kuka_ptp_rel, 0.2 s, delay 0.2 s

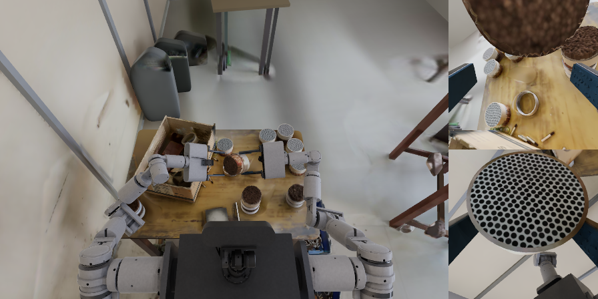R joints -57 93 103 -64 77 104 49, 478 -53 341, -5 100 -8, -69 -9 -71, 86. L joints -127 -81 138 -107 -48 65 44, 494 43 309, 26 -80 -54, -88 3 -47, 94. Camera -121 28 1362, 55 0 -84, -1 -100 -1

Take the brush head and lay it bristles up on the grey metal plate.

R: PTP_REL {A1 -0.54, A2 0.90, A3 1.08, A4 0.49, A5 -0.28, A6 0.13, A7 1.11}
R: GRIP(82.3)
L: GRIP(94.0)
